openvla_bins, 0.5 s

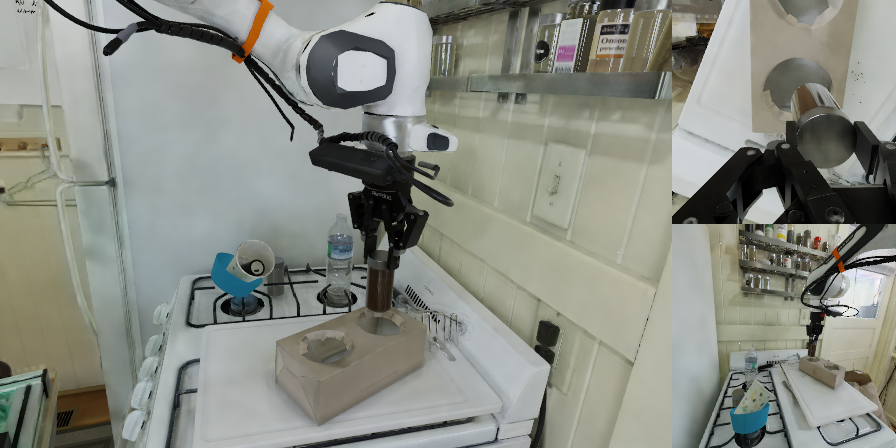R 70 51 648, -4 94 34, -66 -28 70, 44. Camera 510, 5 -94 -32

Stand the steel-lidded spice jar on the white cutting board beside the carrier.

83 131 165 127 134 131 13
